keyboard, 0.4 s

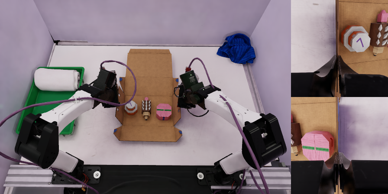R 154 854 481, -19 84 51, 97 23 -2, 2. L -134 853 483, 22 84 50, 97 -24 -3, 2. Camera 943, 0 85 52, 100 0 0

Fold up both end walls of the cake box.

R> a11 r1 s2 l7 x2 L> d11 r1 w1 e1 j7 x2
